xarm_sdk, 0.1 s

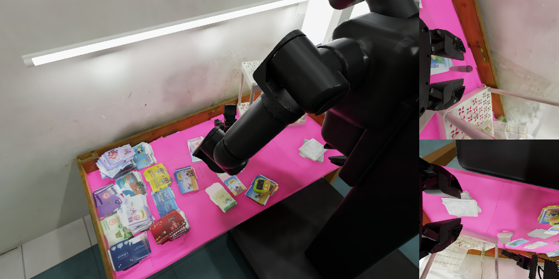R 97 -204 75, 72 20 -67, 64 17 74, 44. L 500 51 53, 78 -45 -45, -50 -87 0, 44. Camera -261 588 919, 59 -34 -73, -50 -86 0
right.set_servo_cartesian([96.6, -203.9, 75.2, 131.8, -0.1, 105.1])
right.set_gripper_position(457)
left.set_servo_cartesian([499.7, 50.8, 53.2, 179.7, -63.5, -29.6])
left.set_gripper_position(449)

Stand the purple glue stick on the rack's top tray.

right.set_servo_cartesian([96.6, -203.9, 75.3, 131.8, -0.1, 105.1])
right.set_gripper_position(465)
left.set_servo_cartesian([506.4, 48.4, 50.3, 179.9, -63.6, -29.8])
left.set_gripper_position(436)
